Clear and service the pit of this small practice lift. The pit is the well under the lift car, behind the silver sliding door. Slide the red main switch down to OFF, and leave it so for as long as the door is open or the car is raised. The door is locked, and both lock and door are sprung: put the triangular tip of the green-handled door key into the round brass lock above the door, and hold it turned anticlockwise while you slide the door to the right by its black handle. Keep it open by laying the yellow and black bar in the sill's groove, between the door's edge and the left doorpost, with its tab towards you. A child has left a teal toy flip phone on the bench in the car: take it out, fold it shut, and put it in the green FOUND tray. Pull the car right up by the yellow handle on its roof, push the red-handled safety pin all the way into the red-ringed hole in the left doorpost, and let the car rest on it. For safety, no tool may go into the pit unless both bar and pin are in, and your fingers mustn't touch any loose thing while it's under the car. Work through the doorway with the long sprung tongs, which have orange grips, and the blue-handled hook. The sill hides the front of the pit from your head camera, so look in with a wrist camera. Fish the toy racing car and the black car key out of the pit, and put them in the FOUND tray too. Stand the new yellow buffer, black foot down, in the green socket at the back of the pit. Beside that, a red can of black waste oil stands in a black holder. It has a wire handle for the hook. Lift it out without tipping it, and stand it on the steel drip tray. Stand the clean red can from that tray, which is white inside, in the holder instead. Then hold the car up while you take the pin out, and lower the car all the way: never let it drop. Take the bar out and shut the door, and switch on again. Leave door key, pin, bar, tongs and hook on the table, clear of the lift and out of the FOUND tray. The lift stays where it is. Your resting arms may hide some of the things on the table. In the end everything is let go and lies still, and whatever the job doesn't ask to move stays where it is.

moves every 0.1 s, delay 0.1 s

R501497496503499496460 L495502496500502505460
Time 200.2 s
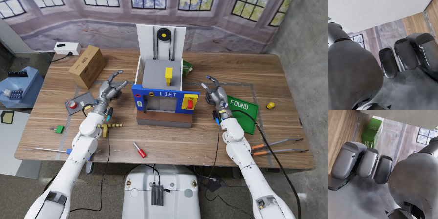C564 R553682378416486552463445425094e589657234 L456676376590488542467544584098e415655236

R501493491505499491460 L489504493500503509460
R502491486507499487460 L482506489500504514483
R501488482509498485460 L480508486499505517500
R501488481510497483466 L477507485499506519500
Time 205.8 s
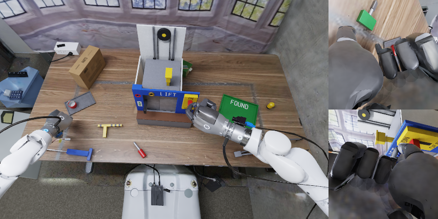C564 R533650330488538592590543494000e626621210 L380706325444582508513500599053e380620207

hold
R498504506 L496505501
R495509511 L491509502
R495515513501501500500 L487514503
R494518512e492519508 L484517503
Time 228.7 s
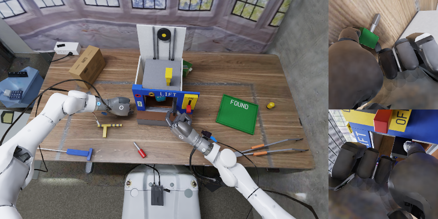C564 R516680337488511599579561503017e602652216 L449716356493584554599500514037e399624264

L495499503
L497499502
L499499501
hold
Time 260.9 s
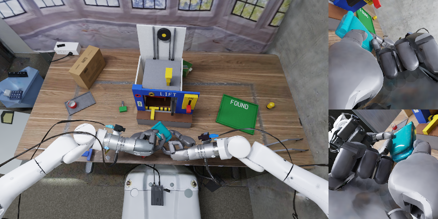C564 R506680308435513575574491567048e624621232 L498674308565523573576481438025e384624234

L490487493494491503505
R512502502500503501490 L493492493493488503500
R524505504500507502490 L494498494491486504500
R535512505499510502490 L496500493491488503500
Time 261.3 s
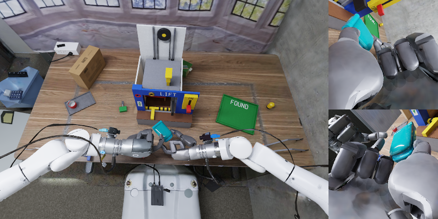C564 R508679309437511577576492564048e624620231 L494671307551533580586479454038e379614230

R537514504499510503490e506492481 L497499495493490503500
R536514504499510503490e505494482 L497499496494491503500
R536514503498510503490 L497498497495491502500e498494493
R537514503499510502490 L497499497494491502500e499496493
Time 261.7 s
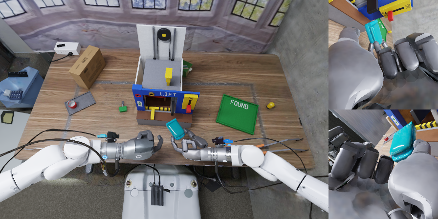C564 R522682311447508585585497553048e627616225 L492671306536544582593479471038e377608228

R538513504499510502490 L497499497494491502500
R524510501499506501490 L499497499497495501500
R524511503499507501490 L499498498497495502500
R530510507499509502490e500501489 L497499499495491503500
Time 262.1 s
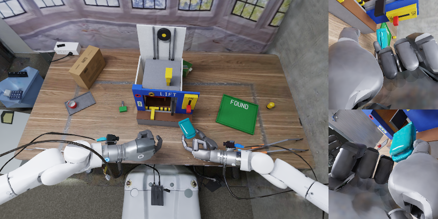C564 R533685313458506590591500542048e628613222 L490672305525551582597480483038e376606227

R536513508499510501490e500501488 L497498498494490502500
R534512512499511500490 L497497498494491502500e501506495
R532511515498511499490 L497498499494491503500e502512494
R531509518498511499490 L498496500495490502500
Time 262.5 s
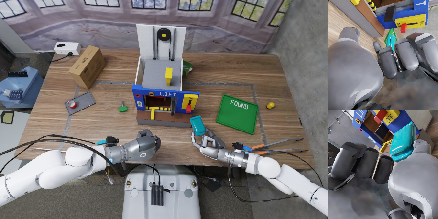C564 R546688318471507595596502529048e628613219 L488673304510561579599484499038e376606226

R530509521498511498490 L498497500495490501500
R529510522497511498490 L498500498494490501500
R529508523497511498490e498506493 L498501499495490502500e507530494
R518504515499507498490e498508492 L501499500497495501500e508530492
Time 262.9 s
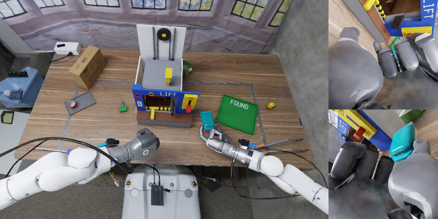C564 R558691327487510599599501513048e628613219 L485674303496567574598489515038e377611225

R518505513498507499490 L501504499497494499500
R524510517495510499490 L496512500497490500500
R529509523495511499490 L498518495495489500500e511529489
R517503516498506499490e497511495 L501511494496493499500e509524491
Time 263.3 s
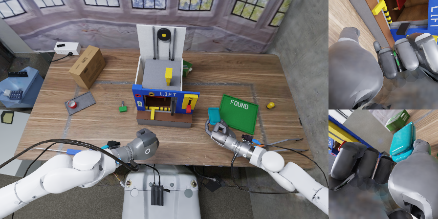C564 R567694333499515599600500501048e628615217 L484678303487571569596492527038e380621223

R518503516498507499490e496513493 L502516492496493499500
R525507519496510500490 L498525492497490500500
R529509523495512500490 L501532486495489499500
R518504516498507500490 L502521487495493499500
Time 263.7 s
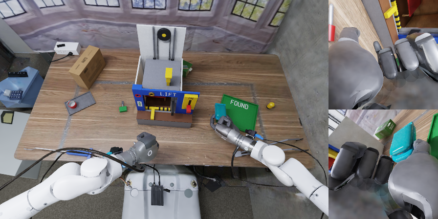C564 R576697340511520597599499489048e626619216 L483686301478573564592493539038e384630218

R517502516498507499490 L502521487496493500500
R524506520496509499490e493516500 L500526488497490500500
R528506524496511499490e492520502 L502533481494489500500
R518502516498508500490 L503521486495493500500
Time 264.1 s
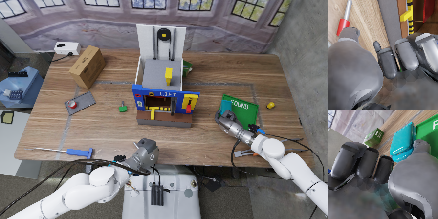C564 R584699347523525594597497477048e625623217 L482696296469576557586497551038e389637213

R515504514498506500490 L503516489497495499500
R516509514498506500490 L501516492498494500500
R517511514498506500490 L501519489497494500500
R511508510498505500490 L502511493498496499500
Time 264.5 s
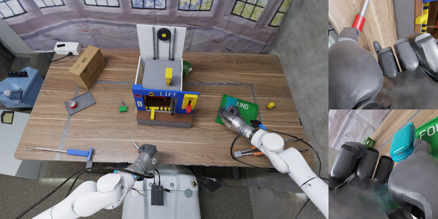C564 R591702353532528591595496468048e623627219 L482704292464578552581499558038e392642208

R507509506499503499490 L501505496
R504510504
R503512502499501500490
R502509502
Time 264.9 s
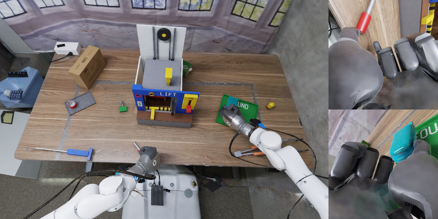C564 R594706355535529589593495465048e621630221 L482706290463579550580500560038e394643207

R502507502
R502508501
R501508500
R500509499
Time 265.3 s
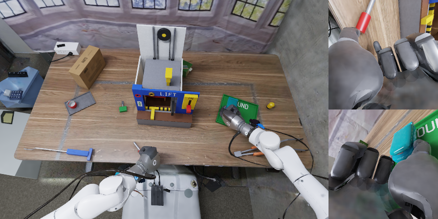C564 R594708356536529589593495464048e620632222 L483706291463579550580500560038e394643207

R500506500
R500503500
hold
hold
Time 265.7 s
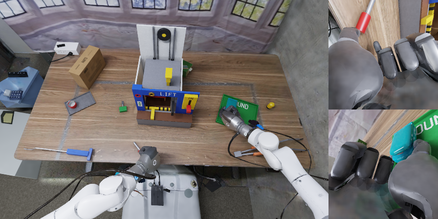C564 R594710356536529589593495464048e619633222 L483706291463579549580500560038e394643207

hold
R500501500499501500521
R500501500499501500521
R499500500500500500516
hold
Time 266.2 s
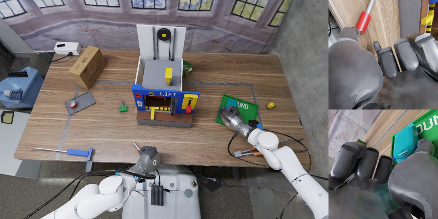C564 R594710356536529589593495464062e619633222 L483706291463579549580500560038e394643207

hold
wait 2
R496490492
R492478486
R487470486500497501500
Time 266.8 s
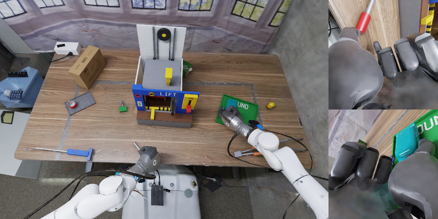C564 R593707354537529588593495463063e620631221 L483706291463579549580500560038e394643207

R484469487500496502500
R484468489500497502500
R490481493
R489481495500497501500e502496492
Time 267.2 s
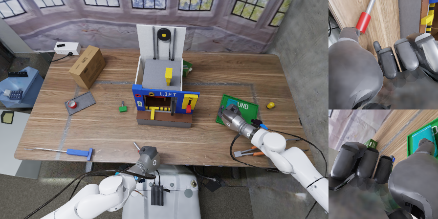C564 R588695350532530590594498466063e625622217 L483706291463579549580500560038e394643207

R486475495499497502500e502496491
R483466497500496503500
R488475498501497502500
R488477498501497501500
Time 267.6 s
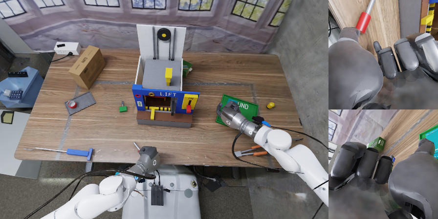C564 R582685349528532591596501471063e626619215 L483706291463579549580500560038e394643207

R484473496499497503500e499503492
R482466497500496503500e498506491
R488474499501498503500
R488475499501497502500
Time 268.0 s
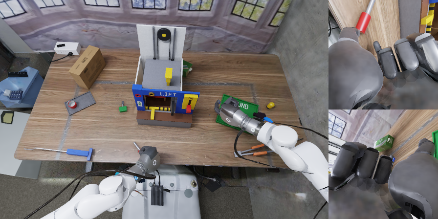C564 R576675348523533592597504475063e627619213 L483706291463579549580500560038e394643207

R485472497500496502500
R482466497500496503500e499504498
R487475498500497502500e497511497
R487473500501498502500
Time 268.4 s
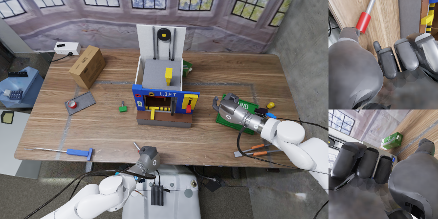C564 R571665346517535592598507479063e627618213 L483706291463579549580500560038e394643207

R485467500501497503500
R482463499502496503500
R488473499501497501500
R485476498501497501500e498504506
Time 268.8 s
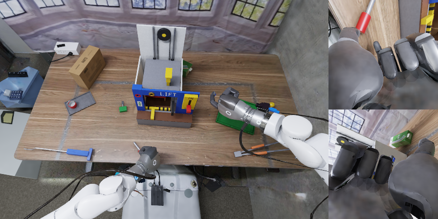C564 R565654346512535593598511483063e627618214 L483706291463579549580500560038e394643207

R480473498501497502500e498506509
R475467499501497503500
R484476500
R481482500501498501500 L498504503
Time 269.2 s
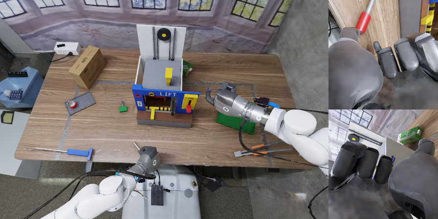C564 R557644345508535593598514486063e626619217 L483706291463579549580500560038e394643207

R472484498e497504517 L496509506
R466481498500498501500e496505522 L494511507
R476484499 L496506506
R476489500 L495508507
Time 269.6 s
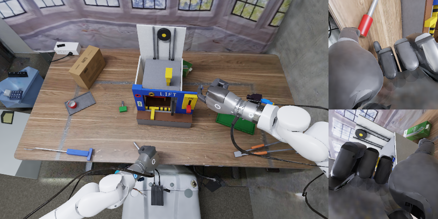C564 R548639344506536593598516488063e626619223 L481709292463579549580500560038e394643207

R468495499500499500500 L494511509
R459496497500497501500 L491514510500499501500
R473495499e493509518 L494509507
R473498499 L497506505
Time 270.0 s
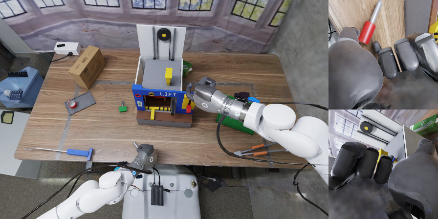C564 R536637344504536593598516489063e624620231 L479713295462579549579501561038e394644208

R468500500500498500500 L499505505
R460502498500497501500 L497506505
R471499499 L498503504
R470501499500498500500 L499501503
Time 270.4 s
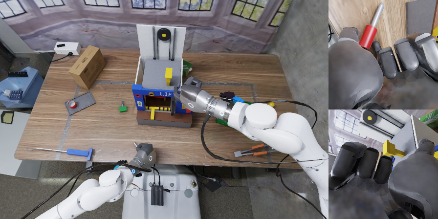C564 R525638344503536593598517490063e619626239 L478716296462579548579501561038e394644208

R466502501 L500499502
R460503501500497501500
R475501501
R482504509
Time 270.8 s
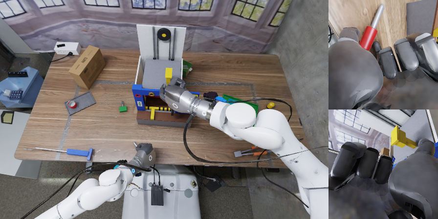C564 R512639344500536593598517493063e612631248 L477716297462579548579501561038e394644208

R483507517
R484507512
R493506513
R499505516
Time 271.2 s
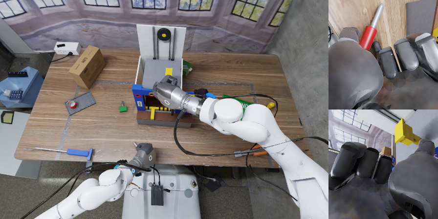C564 R506641349500536593598518493063e607633253 L477716297462579549579500561038e394644208

R501504516
R500503512
R500503510
R500502508
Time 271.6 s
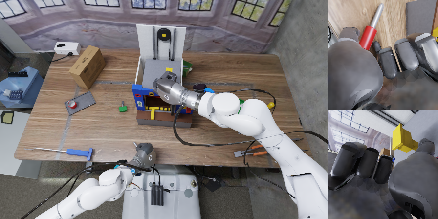C564 R506643354500536593598517493063e606633255 L477716297462579549579500561038e394644208

R500502508
R500501508
R500502508
R500501506
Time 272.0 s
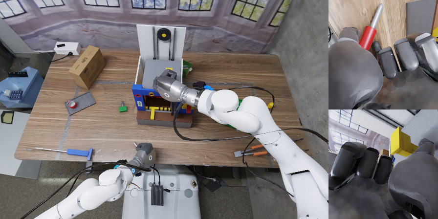C564 R507644357500536593598517493063e605632256 L477716297462579549579500561038e394644208

R500500503e502495503
Re502495503
hold
hold
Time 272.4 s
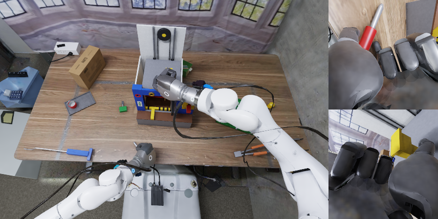C564 R506644358500536593598518493063e605631257 L477716297462579549579500561038e394644208

hold
R501500501499500500460 L500500500500500500460
R501500501499500500460 L500500500500500500460
R501500502500500500464 L500500500500500500482
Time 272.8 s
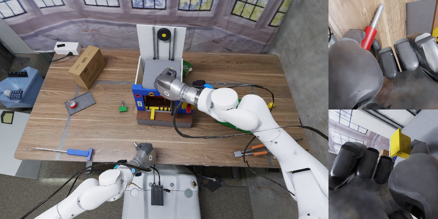C564 R507645359500537593598517493030e605631257 L477716297462579549579500561020e394644208

R499498501500499500478 L500500500500500500482
R497496500501499501485 L500488501500501500482
R497496500501499501485 L500476503500502500490
R497493500501500501485 L499466508501506500490
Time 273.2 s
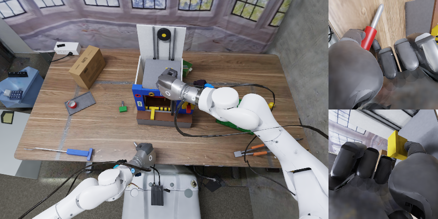C564 R508645359501537593598516493018e605631257 L478713296463579549580501560020e393642209

R497491500 L498463511501509500490
R497489500 L496465513501508500490
R497477500 L495459518501511500490
R497467500 L495453521501516500490
